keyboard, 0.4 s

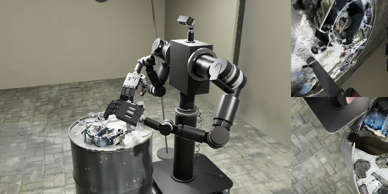R -61 720 1970, 60 61 -52, -79 55 -27, 117, tips -37 85 167, 66 209 226, 66 236 200, 62 256 169. L -132 667 1546, -18 -30 94, 94 -34 7, 90, tips -27 -97 158, 5 -190 194, -1 -213 168, -1 -231 138. Camera 872, 0 34 94, 100 0 0

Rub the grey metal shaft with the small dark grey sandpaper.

L> d1 r2 s4 q1 x1
